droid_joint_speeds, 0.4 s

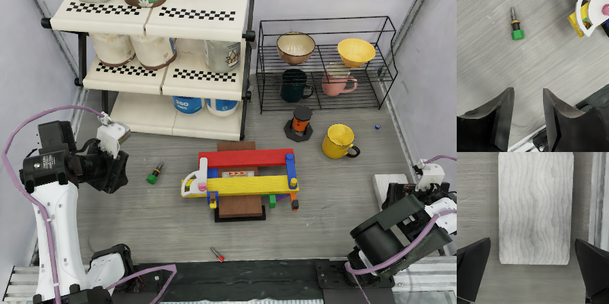R joints -66 69 33 -32 -40 -57, 177 -474 58, 71 0 -70, 0 -100 0, 102. L joints 15 55 65 -70 30 42, 204 293 223, 54 -38 -75, -57 -82 0, 34. Camera -193 21 953, 53 0 -85, -2 -100 -1

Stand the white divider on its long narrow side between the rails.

[0.03, 0.05, -0.04, 0.12, 0.03, 0.04, 0.00, -0.01, -0.01, 0.00, 0.00, 0.00, -0.01, 0.66]
